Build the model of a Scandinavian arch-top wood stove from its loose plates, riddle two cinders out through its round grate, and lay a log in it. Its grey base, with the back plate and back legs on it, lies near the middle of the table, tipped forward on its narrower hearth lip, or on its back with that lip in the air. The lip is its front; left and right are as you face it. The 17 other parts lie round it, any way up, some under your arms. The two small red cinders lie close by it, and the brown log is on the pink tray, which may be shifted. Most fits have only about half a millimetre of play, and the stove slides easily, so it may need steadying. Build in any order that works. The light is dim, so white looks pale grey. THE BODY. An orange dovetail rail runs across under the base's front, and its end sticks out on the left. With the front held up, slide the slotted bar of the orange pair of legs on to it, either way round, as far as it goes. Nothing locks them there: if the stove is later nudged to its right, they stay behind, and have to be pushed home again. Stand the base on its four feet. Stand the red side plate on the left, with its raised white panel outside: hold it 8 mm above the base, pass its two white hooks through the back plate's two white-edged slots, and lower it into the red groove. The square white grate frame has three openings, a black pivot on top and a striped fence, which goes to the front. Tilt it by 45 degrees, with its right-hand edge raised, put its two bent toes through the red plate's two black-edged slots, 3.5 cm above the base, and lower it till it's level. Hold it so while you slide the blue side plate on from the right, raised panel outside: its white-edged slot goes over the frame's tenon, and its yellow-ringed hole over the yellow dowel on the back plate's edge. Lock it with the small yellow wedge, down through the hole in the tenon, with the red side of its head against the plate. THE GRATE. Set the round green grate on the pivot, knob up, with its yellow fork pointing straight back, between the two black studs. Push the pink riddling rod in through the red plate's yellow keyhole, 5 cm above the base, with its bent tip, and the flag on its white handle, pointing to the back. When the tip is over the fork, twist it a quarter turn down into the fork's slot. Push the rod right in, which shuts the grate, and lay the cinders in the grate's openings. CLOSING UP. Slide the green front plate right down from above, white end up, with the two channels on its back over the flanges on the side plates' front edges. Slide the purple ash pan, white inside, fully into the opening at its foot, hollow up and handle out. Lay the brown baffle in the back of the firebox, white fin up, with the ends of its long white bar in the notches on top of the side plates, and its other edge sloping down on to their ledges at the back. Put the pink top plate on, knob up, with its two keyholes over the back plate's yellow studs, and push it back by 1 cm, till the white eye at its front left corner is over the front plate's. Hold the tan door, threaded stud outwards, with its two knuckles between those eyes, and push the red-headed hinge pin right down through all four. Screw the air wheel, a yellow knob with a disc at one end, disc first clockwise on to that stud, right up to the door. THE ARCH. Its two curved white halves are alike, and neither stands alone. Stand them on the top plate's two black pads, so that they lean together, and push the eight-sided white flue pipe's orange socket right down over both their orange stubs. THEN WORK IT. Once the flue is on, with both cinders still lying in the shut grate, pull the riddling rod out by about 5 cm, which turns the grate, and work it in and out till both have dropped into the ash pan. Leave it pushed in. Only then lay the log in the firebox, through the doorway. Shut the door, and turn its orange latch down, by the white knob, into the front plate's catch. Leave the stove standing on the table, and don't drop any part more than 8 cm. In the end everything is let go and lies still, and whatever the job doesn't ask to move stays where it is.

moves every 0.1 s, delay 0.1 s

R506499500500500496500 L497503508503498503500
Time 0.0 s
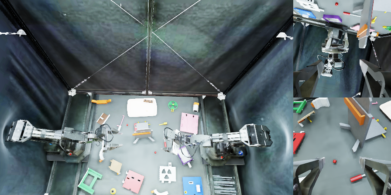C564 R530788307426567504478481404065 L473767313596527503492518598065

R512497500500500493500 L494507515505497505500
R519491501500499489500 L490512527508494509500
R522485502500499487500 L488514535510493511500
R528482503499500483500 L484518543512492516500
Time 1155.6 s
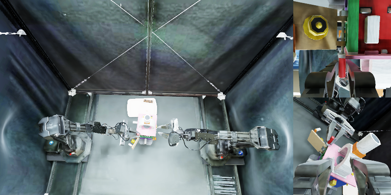C564 R521756319413545520514562423028 L499776322598519489511498599009

R487492491521496485500
R487494490520497485500
R487495490519497485500
R487494490519496484500
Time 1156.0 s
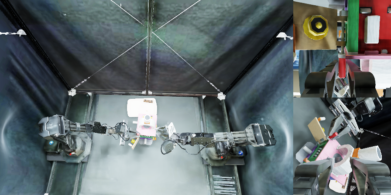C564 R518757317422556529532575443028 L499776322598519489511498599009

R487494490519496483500
R488495490518497482500
R488496490517497482500
R489496490516497482500
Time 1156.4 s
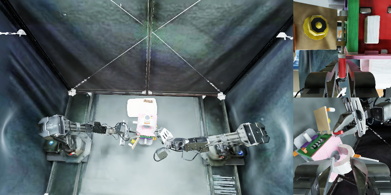C564 R516758315435565540554576464028 L499776322598519489511498599009

R489497491516498481500
R490497491515498481500
R491498491515498480500
R492497491514499479500
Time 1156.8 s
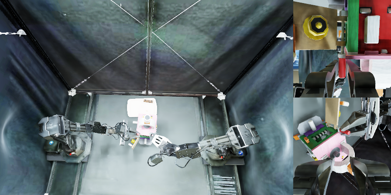C564 R514759314450570550571567478028 L499776322598519489511498599009

R492497492513499479500
R493499492511500478500
R493500492510500478500
R490515489506501486500
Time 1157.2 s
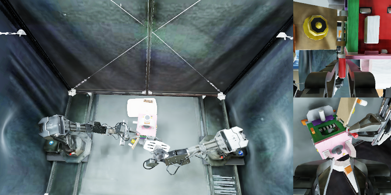C564 R513761312470573561588545489028 L499776322598519489511498599009

R486530485503500494500
R488550487
R491562491
R496560496
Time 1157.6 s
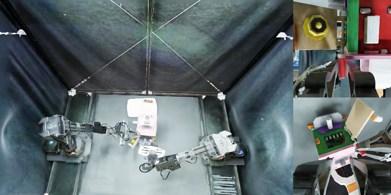C564 R509779309478573565592537489028 L499776322598519489511498599009

R499552497
R499540497
R500534497
R499523497
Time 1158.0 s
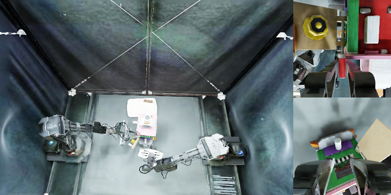C564 R509795309478573565592537489028 L499776322598519489511498599009

R499517497
R499507497
R499500497
R499497497
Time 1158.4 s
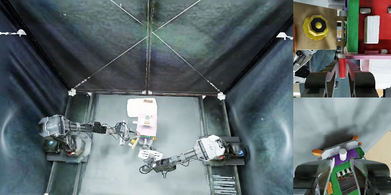C564 R509802309478573565592537490028 L499776322598519489511498599009

R499496497
R499496497
R499495497
R499496497
R499496497
R499496497
R499495497
R499495497
R499495497
R499495498
R500496500
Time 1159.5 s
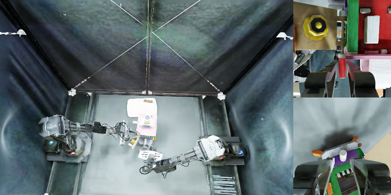C564 R509802309478573565593537491028 L499776322598519489511498599009

R499496500
R499497500
R499497500
R500497500
R499497500
R499496500
R499496500
R499497500
R499497500
R499497500
R500497500
R497501506
R496504511
R495506513
R497509514
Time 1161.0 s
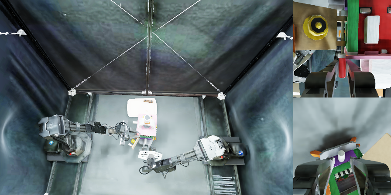C564 R507802309475573564592538492028 L499776322598519489511498599009

R499511514
R500511511
R500511511
R500511511
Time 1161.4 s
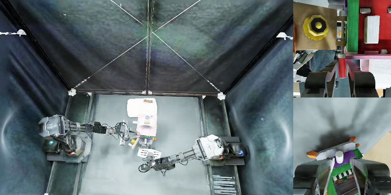C564 R506804312475573564592539492028 L499776322598519489511498599009

R500510511
R501508509
R502506507
R502506504
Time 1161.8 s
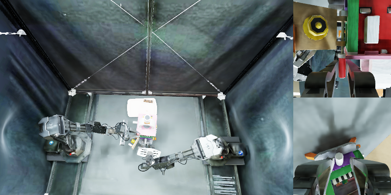C564 R506805313475573564592539492028 L499776322598519489511498599009

R502506503
R501505503
R501505503
R501505504
R501504503
R501504503
R501504503
R501504504
R501504503
R501502503
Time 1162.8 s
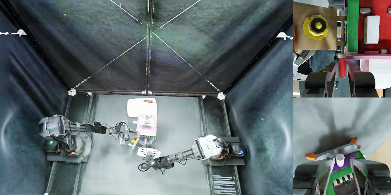C564 R506806313476573564592538492028 L499776322598519489511498599009

R500503503
R500502503
R500503502
R500503503
R500502503
R500502503
R500502502
R500501502
R500500502
R500500502
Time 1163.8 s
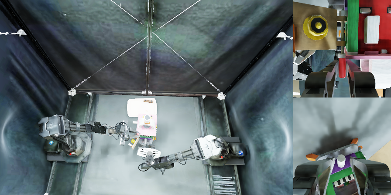C564 R507806313477573565592538491028 L499776322598519489511498599009

hold
hold
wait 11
R500500500500500500480
R500500500500500500480
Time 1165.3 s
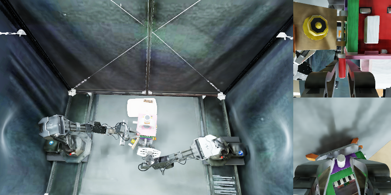C564 R507806313477573565592537491024 L499776322598519489511498599009

R500501501500500500489
R500500500500500500494
R500499500500500500494
R500500501500500500494
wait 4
R498498494
R496497489499500501490
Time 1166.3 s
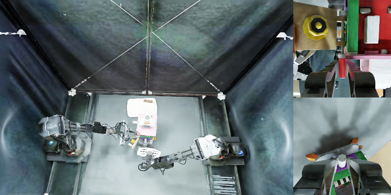C564 R506806313477573565592537490016 L499776322598519489511498599009

R496497484
R496497480
R496498476
R496498476
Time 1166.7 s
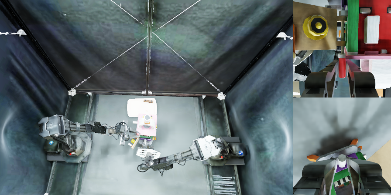C564 R506806310478573565592537489015 L499776322598519489511498599009

R496498477
R496498477
R497497477
R497497476
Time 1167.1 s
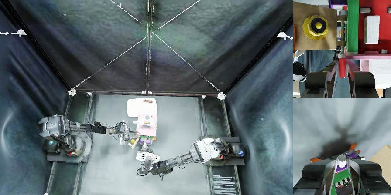C564 R505806305478573565592537489015 L499776322598519489511498599009

R497498477
R497498479
R498498483
R498497485
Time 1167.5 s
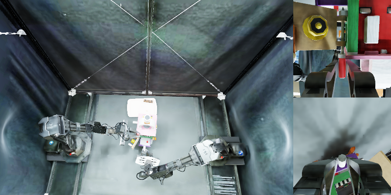C564 R505806300478573565592537489015 L499776322598519489511498599009

R498498485
R498498484
R498498485
R498498487
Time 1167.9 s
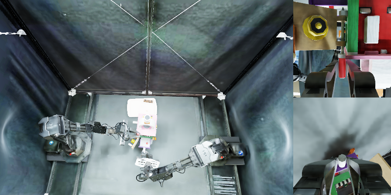C564 R505806298478573565592537489015 L499776322598519489511498599009

R498498491
R501499493
R502500494
R502500495
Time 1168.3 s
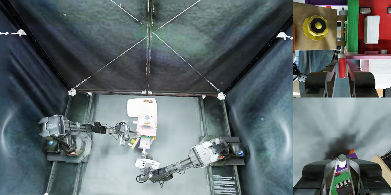C564 R504806296478573564592538489015 L499776322598519489511498599009

R502500496
R502500497
R502500497
R502499497
R502500497
R502499497
R502500497
R502499498
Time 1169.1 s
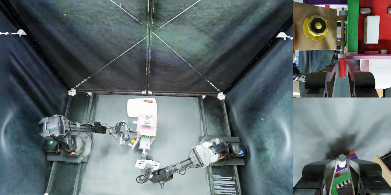C564 R505806296477573564592538490015 L499776322598519489511498599009

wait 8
R500498500
hold
hold
hold
R498498497
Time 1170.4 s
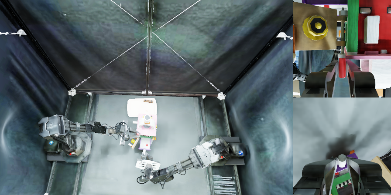C564 R505806295477573564592538490015 L499776322598519489511498599009

R496496494
R497497494
R497498493
R497500493
R497501492
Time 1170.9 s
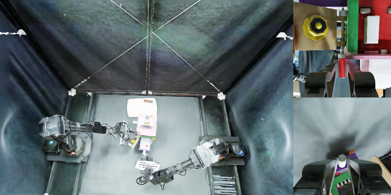C564 R505805293477573564592538489015 L499776322598519489511498599009

R497501492
R497502493
R497504495
R499505498
